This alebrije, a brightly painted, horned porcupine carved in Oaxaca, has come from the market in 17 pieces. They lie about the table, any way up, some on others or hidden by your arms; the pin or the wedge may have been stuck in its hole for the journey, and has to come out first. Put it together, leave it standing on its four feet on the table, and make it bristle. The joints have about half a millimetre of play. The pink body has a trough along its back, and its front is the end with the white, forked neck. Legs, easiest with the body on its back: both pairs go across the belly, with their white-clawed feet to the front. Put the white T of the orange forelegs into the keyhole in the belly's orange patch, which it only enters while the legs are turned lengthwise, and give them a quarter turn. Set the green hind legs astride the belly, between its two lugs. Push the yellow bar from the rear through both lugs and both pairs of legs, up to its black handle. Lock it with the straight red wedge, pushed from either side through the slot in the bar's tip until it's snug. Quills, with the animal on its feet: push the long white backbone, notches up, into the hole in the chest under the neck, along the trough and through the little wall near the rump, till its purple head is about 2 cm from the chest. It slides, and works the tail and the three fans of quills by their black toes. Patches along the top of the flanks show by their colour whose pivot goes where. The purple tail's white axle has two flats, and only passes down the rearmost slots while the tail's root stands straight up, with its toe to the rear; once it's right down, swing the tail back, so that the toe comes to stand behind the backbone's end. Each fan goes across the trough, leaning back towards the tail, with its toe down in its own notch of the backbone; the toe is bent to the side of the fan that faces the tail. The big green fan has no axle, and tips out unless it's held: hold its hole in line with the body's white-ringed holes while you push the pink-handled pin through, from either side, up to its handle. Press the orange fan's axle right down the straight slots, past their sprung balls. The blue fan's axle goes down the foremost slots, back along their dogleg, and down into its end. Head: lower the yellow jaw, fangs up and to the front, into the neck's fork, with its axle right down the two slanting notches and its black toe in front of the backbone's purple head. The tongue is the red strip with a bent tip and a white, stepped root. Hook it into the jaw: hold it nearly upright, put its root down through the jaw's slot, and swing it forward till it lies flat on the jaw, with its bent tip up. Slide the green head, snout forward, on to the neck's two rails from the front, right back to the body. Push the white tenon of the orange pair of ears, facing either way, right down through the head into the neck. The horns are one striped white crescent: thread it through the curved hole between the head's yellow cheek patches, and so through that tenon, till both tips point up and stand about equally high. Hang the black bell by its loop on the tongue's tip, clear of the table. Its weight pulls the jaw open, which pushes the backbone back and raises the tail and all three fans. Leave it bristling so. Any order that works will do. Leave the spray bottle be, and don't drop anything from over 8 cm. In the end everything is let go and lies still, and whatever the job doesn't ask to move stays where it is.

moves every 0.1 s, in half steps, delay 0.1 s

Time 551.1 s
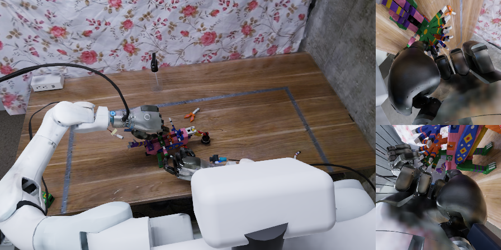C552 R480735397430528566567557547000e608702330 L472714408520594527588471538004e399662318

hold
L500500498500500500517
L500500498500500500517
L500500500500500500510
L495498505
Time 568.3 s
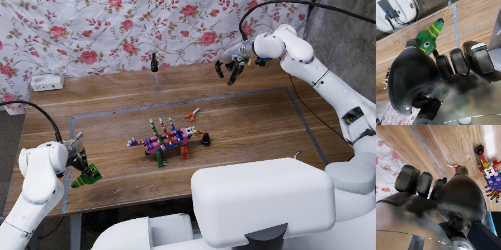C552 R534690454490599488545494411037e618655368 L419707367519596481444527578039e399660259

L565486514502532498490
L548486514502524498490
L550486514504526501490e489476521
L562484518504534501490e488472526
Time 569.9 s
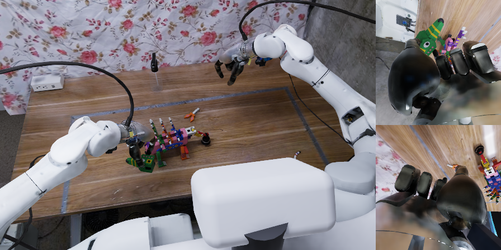C552 R534690454490599488545494411037e618655368 L463704376497598481520519596039e392644284

L553470537516534513490e498554581
L565470538518538513490e510594595
L575468540518542513490e520604604
L581466537519540509490e524590603
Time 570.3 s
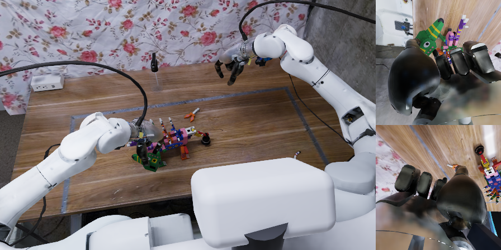C552 R534690454490599488545494411037e618655368 L468705379487598485532518593039e392651293

L562464530516528504490
L541472523510516502490
L524488516508512503490
L525494510506512503490
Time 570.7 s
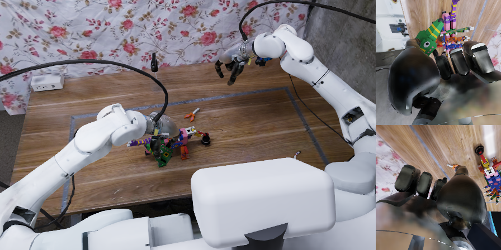C552 R534690454490599488545494411037e618655368 L478701383481598495547513587039e396662306

L521494509504510503490
L519494509504510503490e502492525
L517494509506510503490e501486522
L513494508505508505490
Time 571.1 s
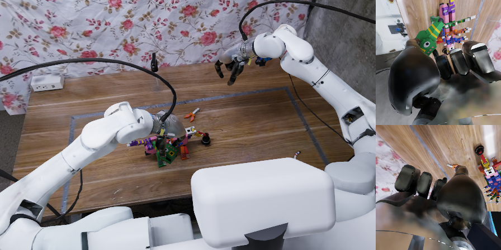C552 R534690454490599488545494411037e618655368 L482701385479598499553512584039e397664311

L511496506503506505490
L510496504
L506496503e495488503
Le494486499
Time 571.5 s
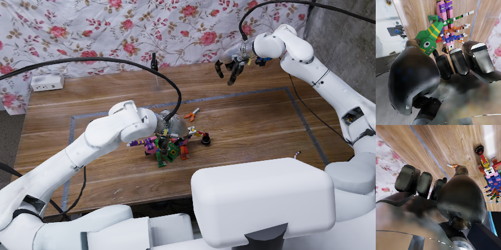C552 R534690454490599488545494411037e618655368 L483701385477597501555512583039e398664313

hold
hold
hold
hold
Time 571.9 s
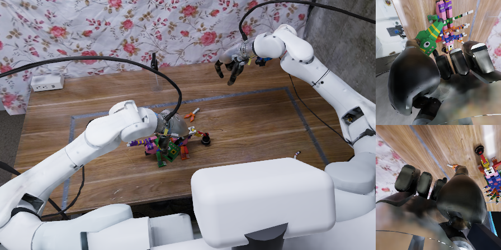C552 R534690454490599488545494411037e618655368 L483700386477597501555512583039e398663315

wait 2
L523500508505514507490
L548502518510528514490
L567498525514534516490
L571494527514534516490e543498586
L569494527513534518490e543484586
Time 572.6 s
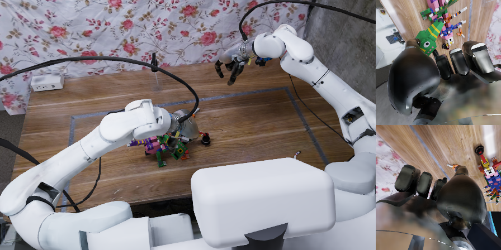C552 R534690454490599488545494411037e618655368 L491702388468594512567514573039e404666325

L562494530517532521490
L562494532517532521490
L567498527515532521490e553470577
L567500527515530523490e555458575
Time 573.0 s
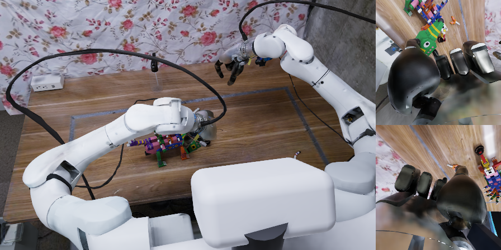C552 R534690454490599488545494411037e618655368 L503703394460587528579518558039e413664340

L560496530516530525490
L560496532518530525490
L562500530516528525490
L563504526516528527490e570444559
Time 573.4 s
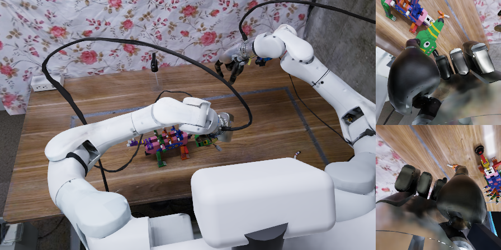C552 R534690454490599488545494411037e618655368 L514704399453575546586527544039e425657353

L563504526518528527490e572434556
L558500531520526529490
L558500533520524529490
L560506528518524529490
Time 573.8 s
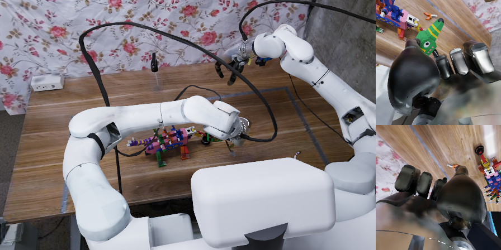C552 R534690454490599488545494411037e618655368 L525706405449560562586539533039e440648362

L560508528518524529490e593444529
L560510528518522529490e596438521
L557504535521522532490
L557504535521520532490
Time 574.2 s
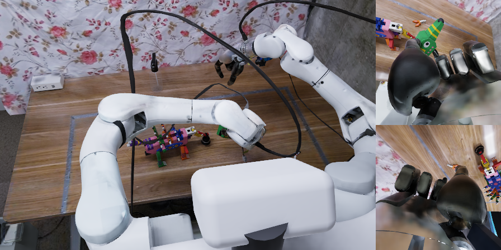C552 R534690454490599488545494411037e618655368 L536709410450542575581553525039e457641367

L560512530519520531490
L558518529519518531490
L556522531519518531490e609492476
L539520532516514527490e585498477
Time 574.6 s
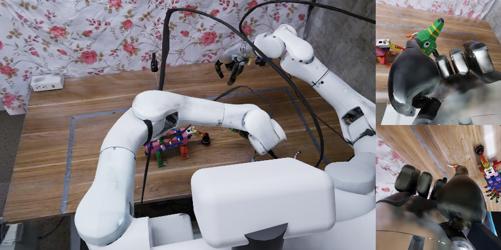C552 R534690454490599488545494411037e618655368 L546712417453520586571566523039e476638366

L520514538515512523490
L488508539508506513490
L462504539503502507490
L447498542e455508513
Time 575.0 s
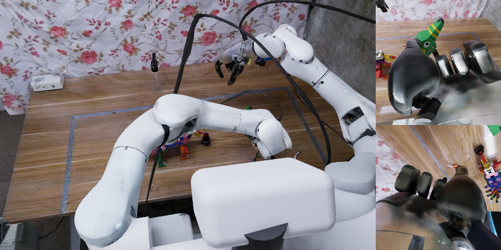C552 R534690454490599488545494411037e618655368 L548715424457509590565573524039e485638363

L443498542e449512514
L464504521
L471504516
L473500518
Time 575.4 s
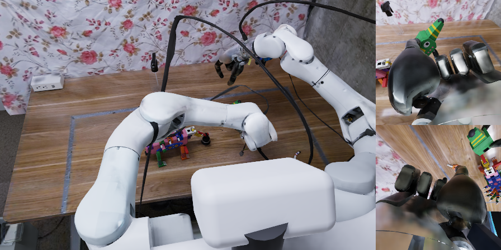C552 R534690454490599488545494411037e618655368 L539715431457507590564573524039e478639365

L468498521
L473498520
L477498515
L482498511e482510501
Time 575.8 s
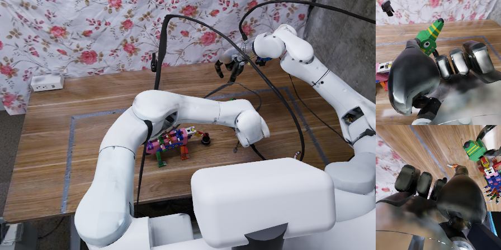C552 R534690454490599488545494411037e618655368 L535715434457508590564573524039e474638366

L486498512e484510501
L487504508
L487502506
L487500508
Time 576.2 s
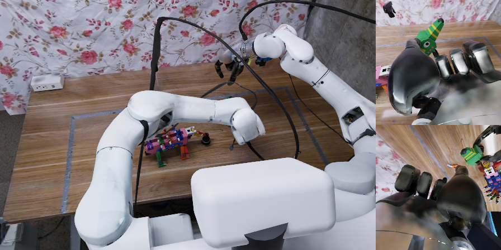C552 R534690454490599488545494411037e618655368 L532715436457508590564573524039e471639367

L491500507
L495498503
hold
hold
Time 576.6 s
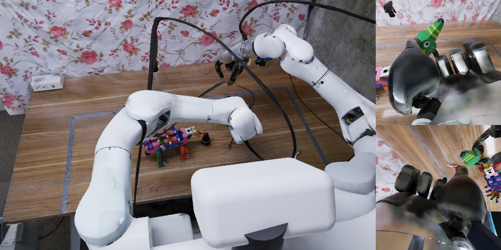C552 R534690454490599488545494411037e618655368 L530715437457508590564573524039e470639367

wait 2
R501508494
R502516488
R506536475498500498500
R508548465
R506536475
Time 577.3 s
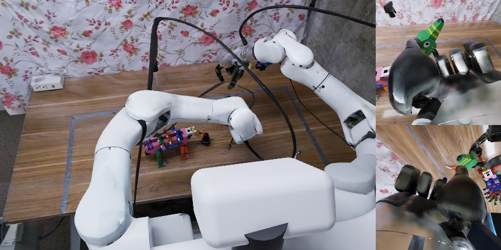C552 R534695451491599488544493411037e620657366 L530715437457508590564573524039e470639367

R503532480
R502532484
R503536480
R504524486
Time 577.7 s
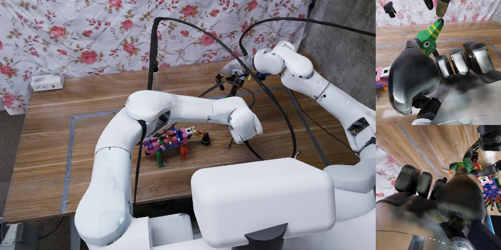C552 R535701447491599488545493411037e622659363 L530715437457508590564573524039e470639367

R501520492
R501518496
R499520496
R499518496
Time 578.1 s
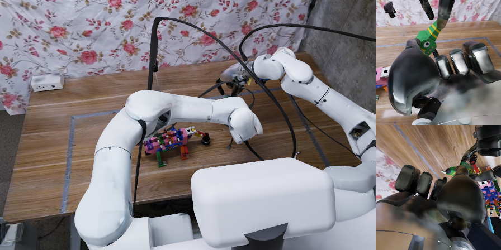C552 R535705445491599488545493411037e623661361 L530715437457508590564573524039e470639367

R499514496
R501514496
R500516498
R500516498
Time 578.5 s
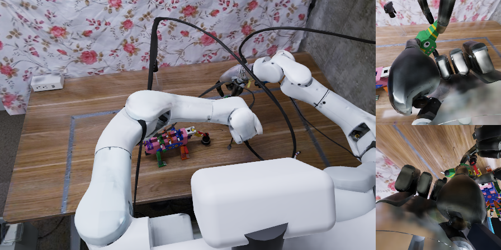C552 R535707445491599488545493411037e624661361 L530715437457508590564573524039e470639367

R499512496
R498508498
R500506498498500500462
R500504498498500500462
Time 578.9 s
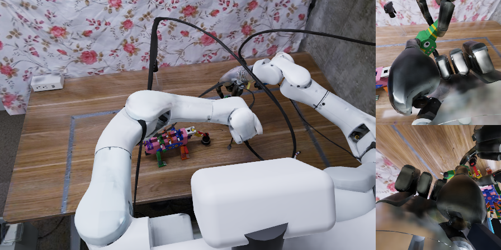C552 R535708445491599488544493411029e624662360 L530715437457507590564573524039e470639367

R500504498498500498483
R500504498498500498483
R498504498498500500483
R498504498
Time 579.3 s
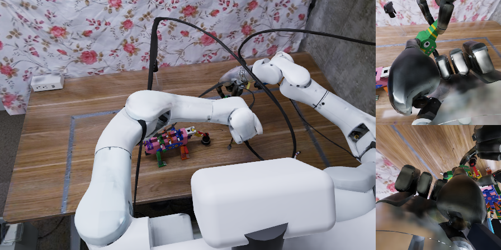C552 R535709445491599487544492411021e623662361 L530715437457507590564573524039e470639367

R500504498
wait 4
L500500502500500500524
L500500502500500500524
L500500500500500500518
hold
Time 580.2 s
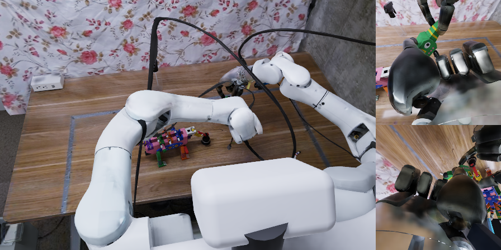C552 R535709445491599487544492411021e623662360 L530715437457507590564573524055e470639367

hold
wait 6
R498504498499500506490 L503500492
R497506495498502510490 L506500485
R501514492495506519490 L508504459499500496500
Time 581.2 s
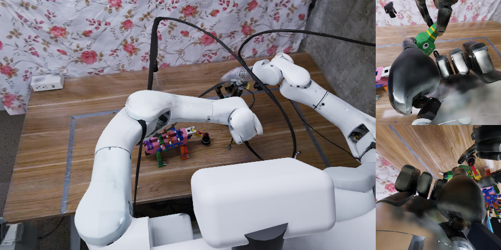C552 R534710444489598486545492411021e624663360 L530715436457507590564573525056e470639367

R500518490491508529490 L512508435499500494500
R505516495493506519490 L510510451497500493500
R507514497496506516490 L501516454496498489464
R499510496495506521490 L491518444496494485464
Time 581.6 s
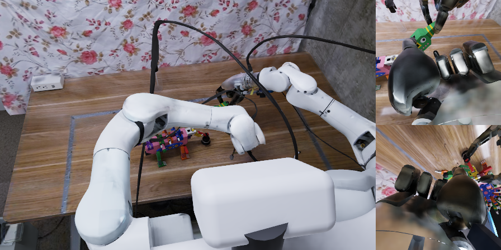C552 R533713442473595482543495410021e627665355 L532716427457509590566571524046e467642367

R504518490492508523490 L489528429495494483486
R504520490492508523490 L480534432493494479500
R504520490492508525490 L473538437492492476500
R503518492492508523490 L470536447493492479500
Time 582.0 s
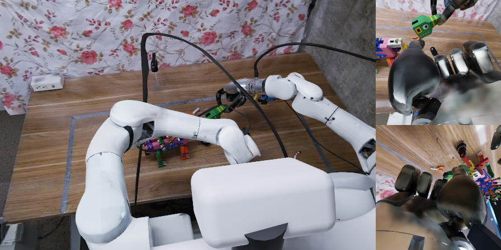C552 R532716440457588479540498408021e630667350 L529720415455517588573563525020e458647366

R504522490492508527490 L461542462492490474500
R500524488491508531490 L450550470491490468500
R505522493493506519490 L456540481491492480500
R505518495494506515490 L458534498492492485500e445508479
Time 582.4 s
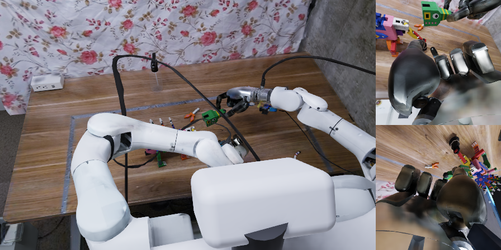C552 R531720437440576477536499407021e631671345 L523727408455529584582550527020e443654362

R498510498495506517490 L467526515495492481500e448504480
R497516493495506517490 L460526520494492485500
R497512493496504514490 L469518515496494489500
R493510495497502508490 L478514511497496493500
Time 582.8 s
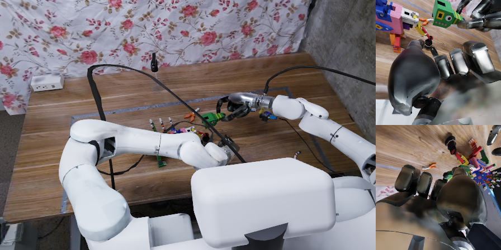C552 R530723436431568476533500405021e631673342 L517731410455537581586541529020e433655358

R490508498499502506490 L484512510499496494500
R488508498499502506490 L488510510
R491512495 L491510509499498496500
R491510495499502504490 L493508509
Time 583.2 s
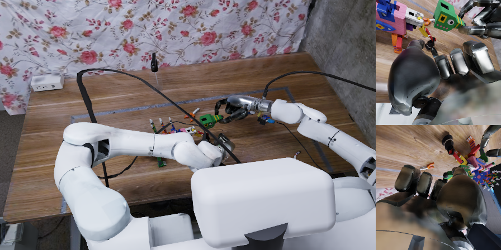C552 R528724435428565476532500405021e630676341 L514733412455540580587538530020e430656356

R490508496 L493504507
R488510496 L495502503
R490506496
R496502499
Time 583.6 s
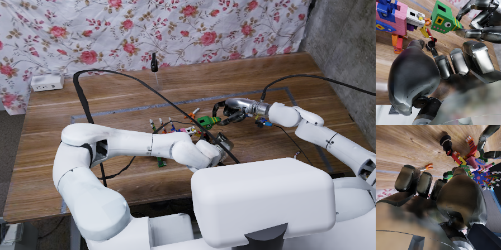C552 R526726434427564476531501405021e629677341 L513734413455540580588538530020e429656356

hold
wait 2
R498500502
R496502499
R492502497
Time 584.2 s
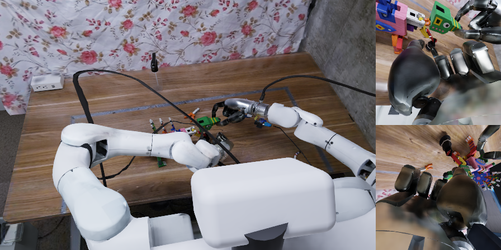C552 R525726434427564477531501405021e629677341 L513734413455540580588538530020e429656356

R488502496
R488502496
R490500496
R496500499
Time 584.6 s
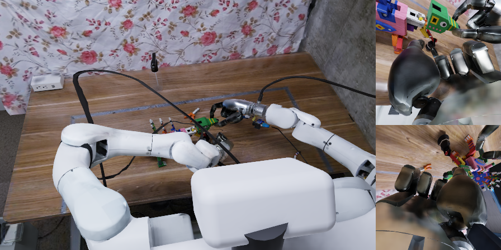C552 R523727433427564477531501405021e629678341 L513734413455540580588538530020e429656356

hold
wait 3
R498500500
R496500499498500498490
R494500499
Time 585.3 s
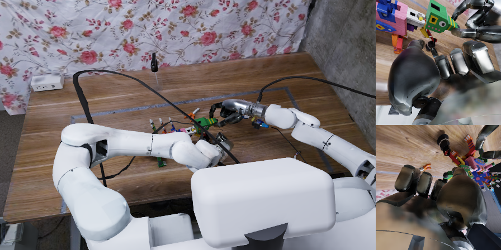C552 R523727433427564477531500405021e629678341 L513734413455540580588538530020e429656356

R494498499
R496500497
hold
R498500498
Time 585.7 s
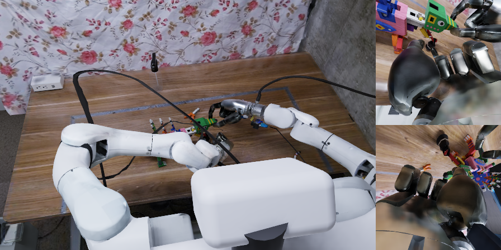C552 R522727433427564476531500405021e628678341 L513734413455540580588538530020e429656356

R496500497
R496500497
R494500497
R490500496
R489500494
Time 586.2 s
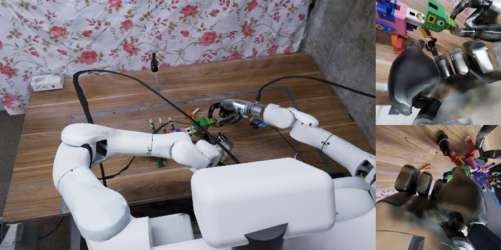C552 R522727433427564476530500405021e628678341 L513734413455540580588538530020e429656356

R487500492
R487500492
R489500494
R493500495
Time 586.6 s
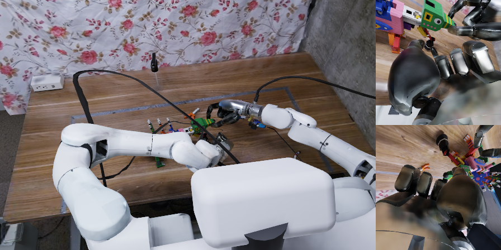C552 R520727432427564476531500405021e628679342 L513734413455540580588538530020e429656356

hold
hold
hold
R496500497
R492500497
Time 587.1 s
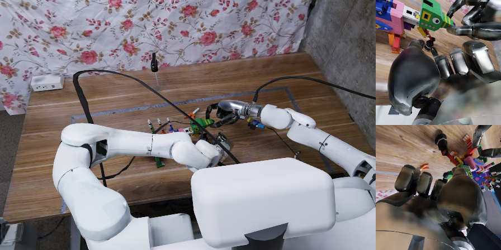C552 R519727432427564476531500405021e628679342 L513734413455540580588538530020e429656356

R486500496
R484500496
R484502496
R484502496
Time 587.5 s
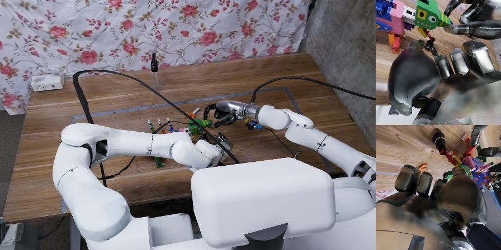C552 R517727431427564476531500405021e627680342 L513734413455540580588538530020e429656356

R485500494
R485500494
R490502496
R490502496
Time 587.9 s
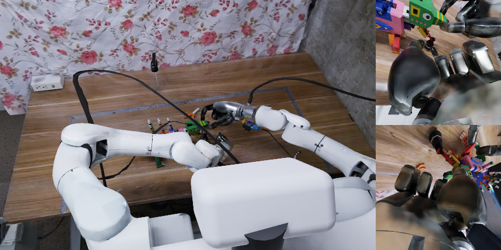C552 R514727430427564476531500405021e626681342 L513734413455540580588538530020e429656356

R488500496
R490500496
R492502497
R492502497
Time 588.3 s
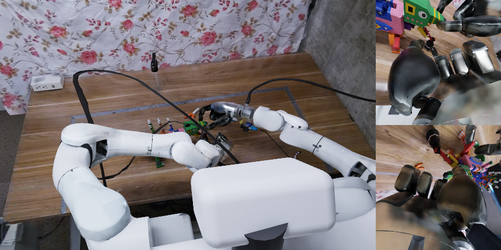C552 R512727429427564476531500405021e625681342 L513734413455540580588538530020e429656356

R492502497
R492502497
R496502497
hold
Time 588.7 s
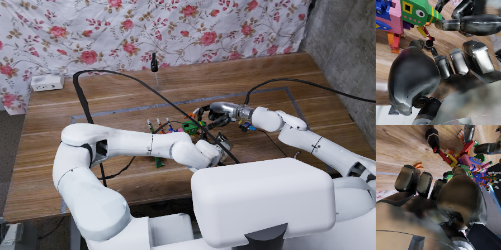C552 R511727429427564476531500405021e625682342 L513734413455540580588538530020e429656356

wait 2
R498500498500500502518
R498500498500500502518
R498500500500500500514
R500500500
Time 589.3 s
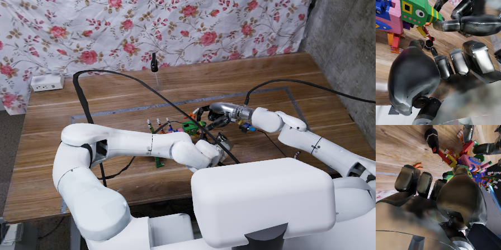C552 R511727429427564476531500405031e625682342 L513734413455540580588538530020e429656356

hold
hold
R504500503
R504500503
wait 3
R507496505
R511490506
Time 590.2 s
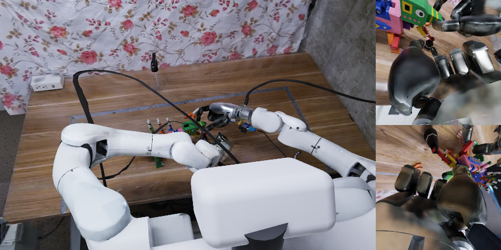C552 R511727429427564476531500405032e625681342 L513734413455540580588538530020e429656356

R518474515503498496500
R521460521507494493500
R509452536515490484492
R495456544520488477492
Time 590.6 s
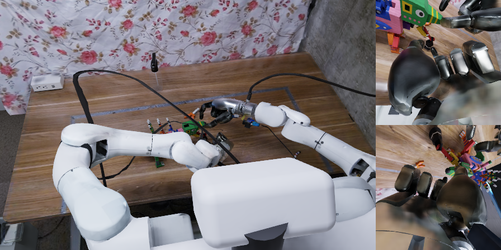C552 R514723431431568476534501406031e626679344 L513734413455540580588538530020e429656356

R485462546522488475500
R479470543520486475500
R479478543520486473500
R479482545520486473500
